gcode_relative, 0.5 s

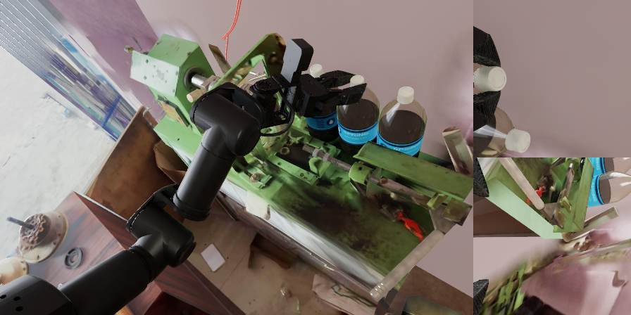R 374 -329 290, 78 23 -59, 28 -96 -1, 95. L 731 46 383, 77 -50 -40, -55 -84 0, 30. Camera 210 -136 961, 34 49 -80, 49 -82 -30

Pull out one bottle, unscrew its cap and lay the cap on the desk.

T1 G91 G1 X0.4 Y0.1 Z-0.1
T2 G91 G1 X-0.9 Y0.1 Z86.5 A0.2 B0.6 C0.1 S0.0
